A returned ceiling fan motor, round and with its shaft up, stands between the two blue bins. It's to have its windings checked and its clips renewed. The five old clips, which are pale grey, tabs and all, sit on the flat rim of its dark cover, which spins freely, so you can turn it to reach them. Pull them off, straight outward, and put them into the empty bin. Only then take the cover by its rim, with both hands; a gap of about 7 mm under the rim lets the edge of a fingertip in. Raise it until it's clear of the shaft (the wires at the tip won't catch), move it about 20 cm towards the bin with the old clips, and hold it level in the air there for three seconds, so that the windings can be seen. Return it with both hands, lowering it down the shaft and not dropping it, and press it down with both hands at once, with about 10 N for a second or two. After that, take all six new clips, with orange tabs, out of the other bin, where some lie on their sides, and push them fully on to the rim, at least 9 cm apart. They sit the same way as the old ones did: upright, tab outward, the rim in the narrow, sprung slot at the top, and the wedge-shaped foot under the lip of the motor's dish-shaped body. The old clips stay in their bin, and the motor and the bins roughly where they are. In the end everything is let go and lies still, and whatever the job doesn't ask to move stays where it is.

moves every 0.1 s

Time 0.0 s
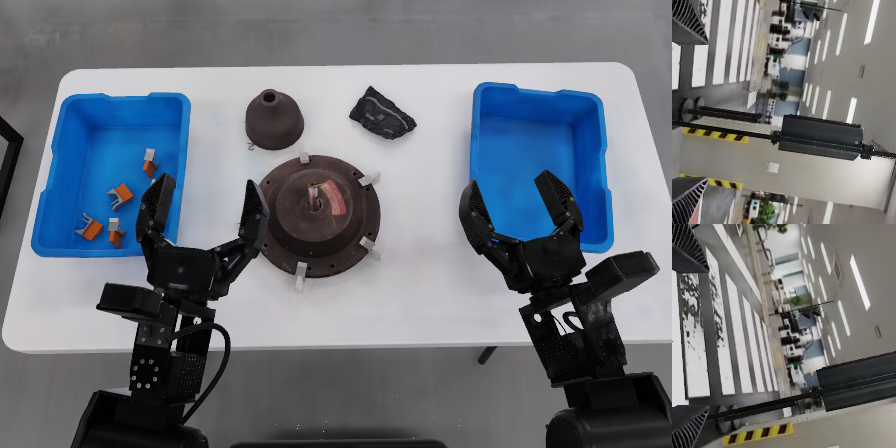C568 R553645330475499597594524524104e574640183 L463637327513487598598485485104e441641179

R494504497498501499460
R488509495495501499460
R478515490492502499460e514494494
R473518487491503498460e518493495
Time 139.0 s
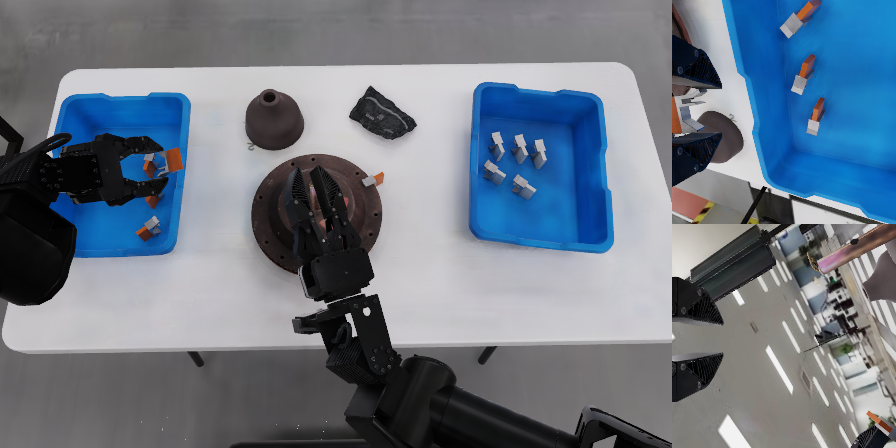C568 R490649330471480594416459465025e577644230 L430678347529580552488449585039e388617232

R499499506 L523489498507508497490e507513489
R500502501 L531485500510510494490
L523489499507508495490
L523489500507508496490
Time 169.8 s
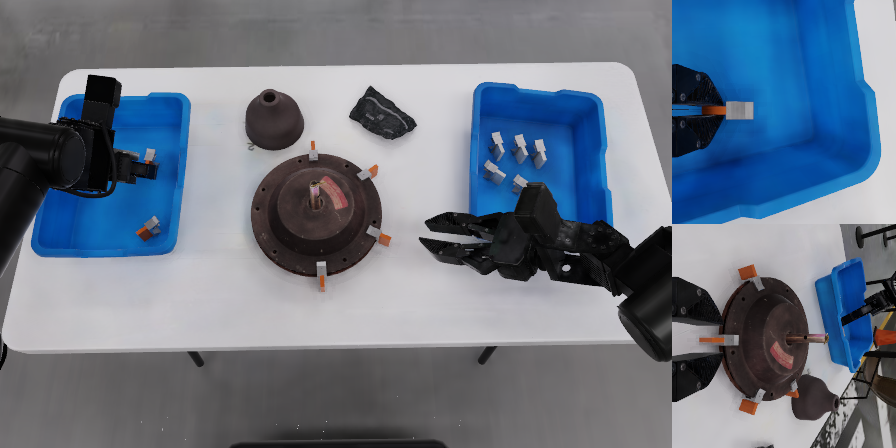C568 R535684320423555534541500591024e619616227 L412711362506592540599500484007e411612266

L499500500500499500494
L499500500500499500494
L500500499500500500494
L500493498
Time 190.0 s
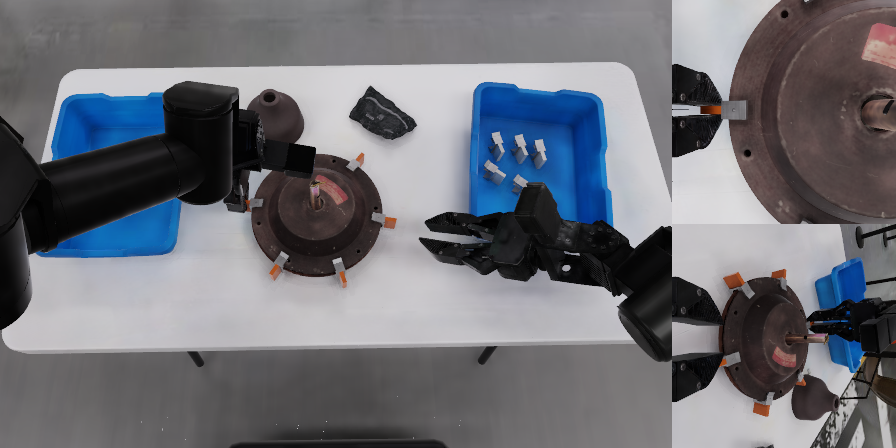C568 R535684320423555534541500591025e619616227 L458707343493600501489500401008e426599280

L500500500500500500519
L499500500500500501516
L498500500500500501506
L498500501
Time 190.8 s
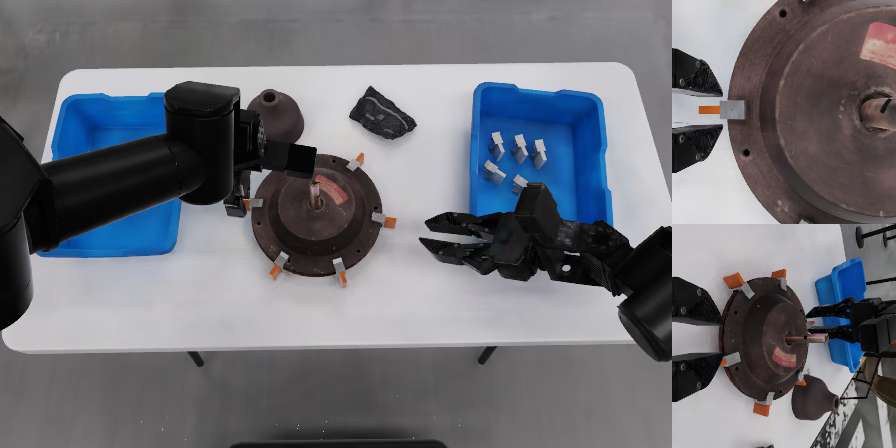C568 R535684320423555534541500591025e619616227 L458707343493600501489500401025e427599280

L493493501
L488484502
L487478502
L487468503
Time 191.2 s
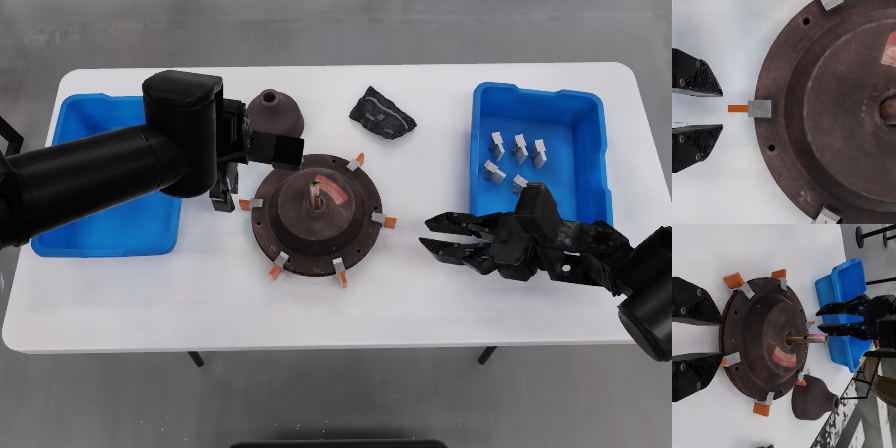C568 R535684320423555534541500591025e619616227 L453700343492600500489500401025e421594280

L487461503
L488457504
L488456504
L491465503
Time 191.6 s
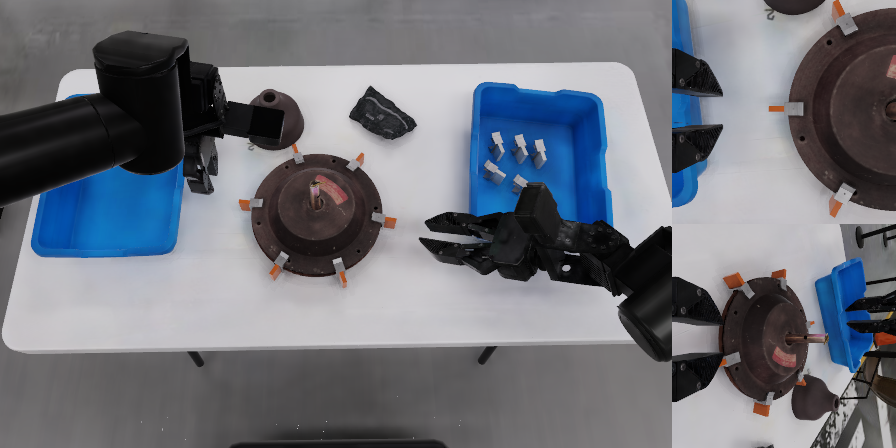C568 R535684320423555534541500591025e619616227 L447684344492600501489500401025e413585279

L493474503
L497487500
L499495501
hold
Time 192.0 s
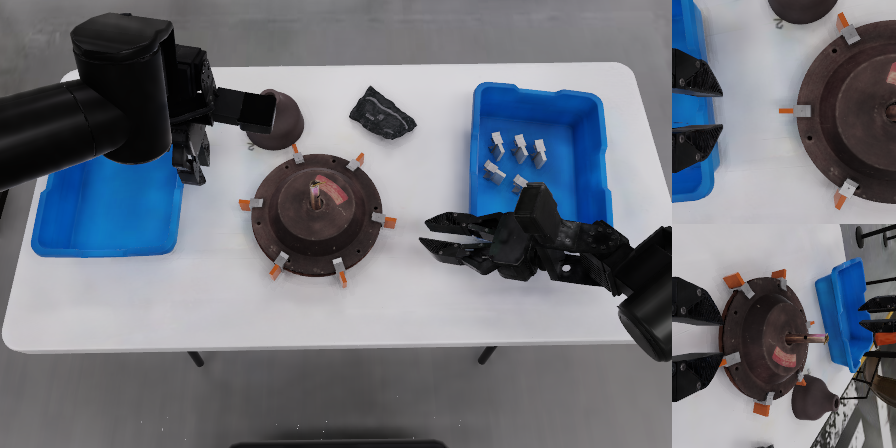C568 R535684320423555534541500591025e619616227 L446679345492600501489500401025e411582278

hold
hold
hold
hold
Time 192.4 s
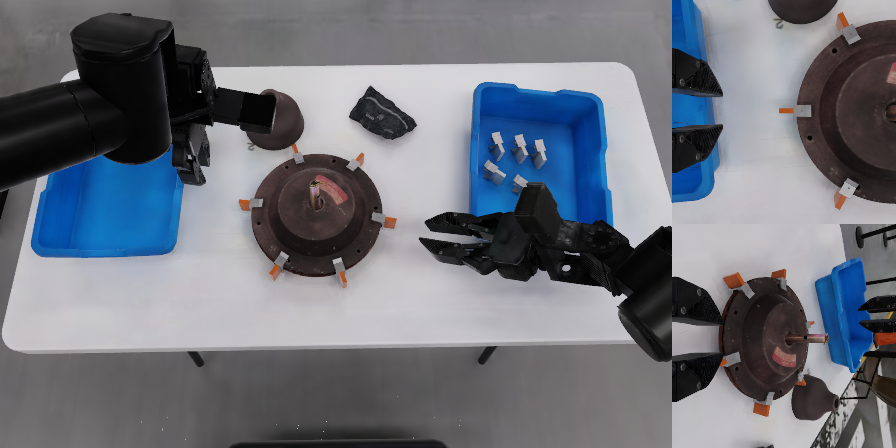C568 R535684320423555534541500591025e619616227 L446679345492600501489500401025e411582278

hold
hold
hold
hold
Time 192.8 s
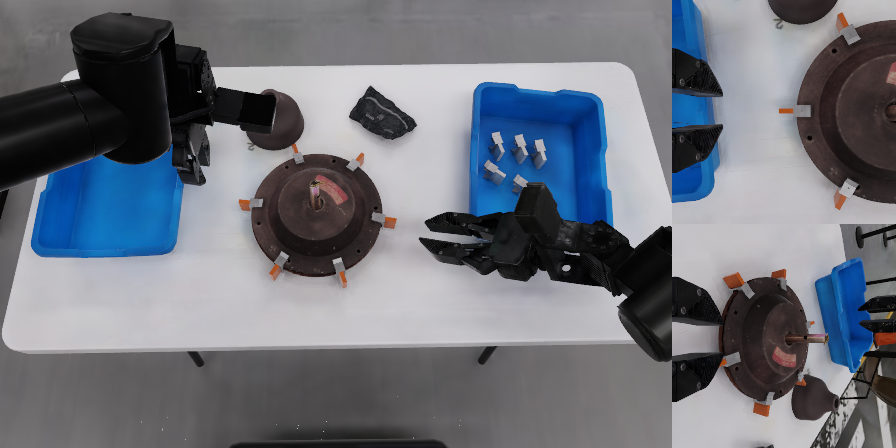C568 R535684320423555534541500591025e619616227 L446679345492600501489500401025e411582278

hold
hold
hold
hold
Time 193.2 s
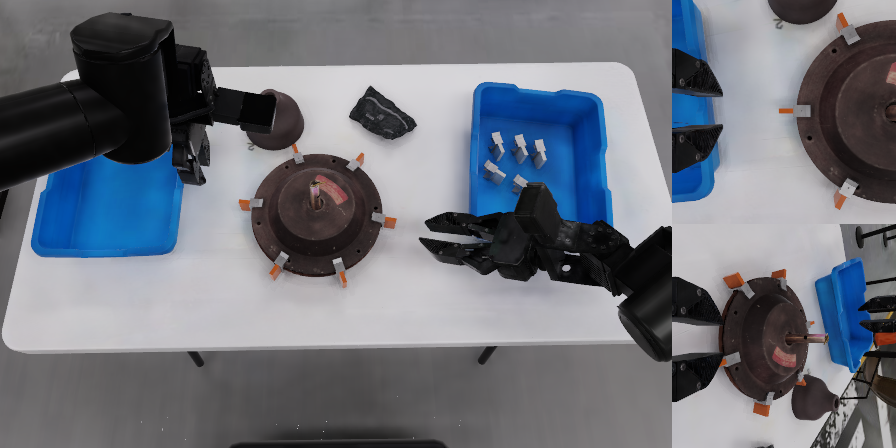C568 R535684320423555534541500591025e619616227 L446679345492600501489500401025e411582278

done
